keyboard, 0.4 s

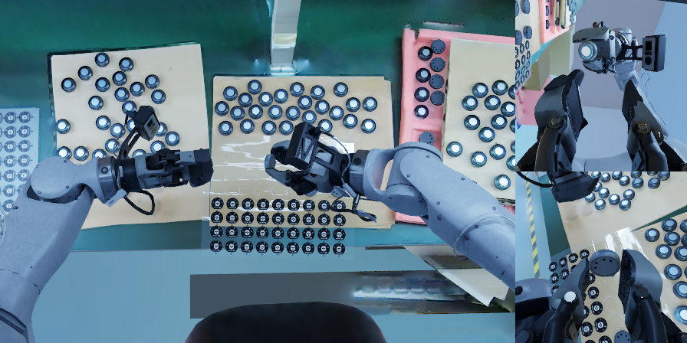R 27 1135 244, -90 40 19, 28 20 94, 28. L -89 1117 245, 98 -2 18, -6 -98 19, 34. Camera 1292, 0 98 20, 100 0 0

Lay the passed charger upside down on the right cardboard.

R> d13 f24 w10 k5 e3 l15 x14 L> a33 r12 s13 x1
